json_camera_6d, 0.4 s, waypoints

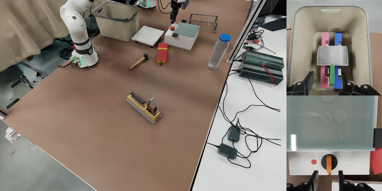R 251 -622 1294, 2 59 81, -44 73 -52, 38. L -191 -792 1232, -28 46 85, 39 -75 53, 50. Camera 851, -3 -59 -81
{"right": {"position": [0.251, -0.622, 1.294], "rotation": [0.898, 0.344, -0.274, -0.439, 0.730, -0.524], "gripper": 0.038}, "left": {"position": [-0.191, -0.792, 1.232], "rotation": [-0.878, -0.477, -0.030, 0.390, -0.752, 0.532], "gripper": 0.050}}

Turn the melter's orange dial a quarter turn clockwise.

{"right": {"position": [0.256, -0.591, 1.337], "rotation": [0.899, 0.341, -0.276, -0.438, 0.731, -0.523], "gripper": 0.038}, "left": {"position": [-0.191, -0.792, 1.233], "rotation": [-0.878, -0.478, -0.030, 0.391, -0.752, 0.531], "gripper": 0.050}}
